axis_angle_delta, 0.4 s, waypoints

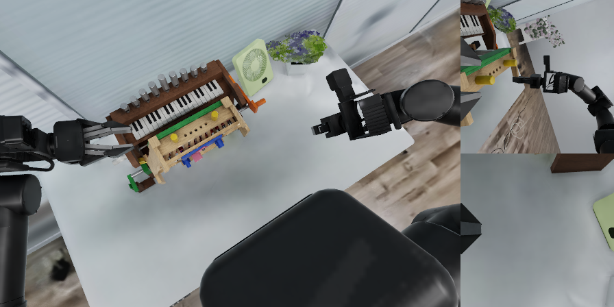R 282 -350 152, 32 12 -94, -14 -97 -17, 0. L 442 116 356, -33 -91 -24, -91 38 -19, 30. Camera 163 28 848, 26 -16 -95, -52 -85 0

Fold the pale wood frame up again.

done
